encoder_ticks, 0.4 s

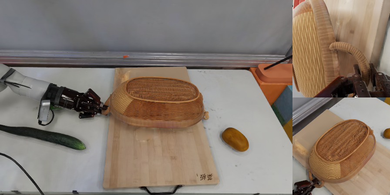R joints -163 -9 338 -97 160 53 18, 478 125 42, 29 -86 -41, -38 29 -88, 21. Camera 97 -188 629, 63 24 -74, 36 -93 1
197,1940,5896,944,3869,2656,2252,21

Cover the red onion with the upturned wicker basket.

195,1941,5893,943,3870,2655,2248,31
